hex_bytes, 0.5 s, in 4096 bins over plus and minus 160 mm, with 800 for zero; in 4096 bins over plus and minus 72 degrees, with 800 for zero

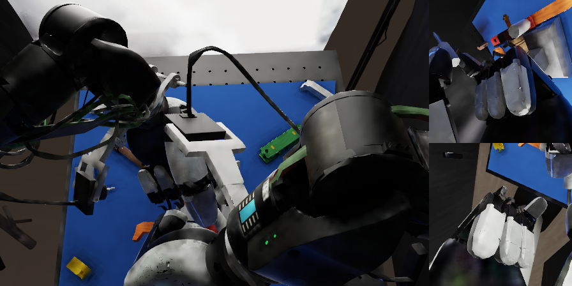R 7 446 118, 39 91 13, 77 -41 49, 23, tips 47 98 66, 49 49 71, 27 75 4, 40 74 -11, 54 71 -26. L -2 492 158, 81 9 -58, 18 90 39, 12, tips 31 -93 68, 27 -57 71, 13 -73 13, 26 -76 -3, 41 -77 -15. Camera 684, 0 89 46, 100 0 0

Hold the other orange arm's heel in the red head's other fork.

7A3A5D99C8A781CB24B01800800800800800800800800800800800800800800800800800800800800800FFF800800800800800800800800800800800800800800800
